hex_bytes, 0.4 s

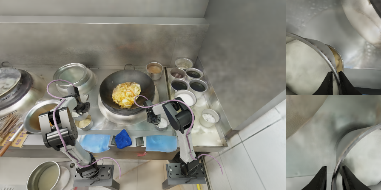R 92 897 487, 10 96 25, 99 -8 -7, 18. L -406 761 499, -10 92 38, 99 10 2, 6. Camera 917, 0 77 64, 100 -1 0

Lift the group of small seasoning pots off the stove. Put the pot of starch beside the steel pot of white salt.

89280066480C842807FFF800800800800800800FFF
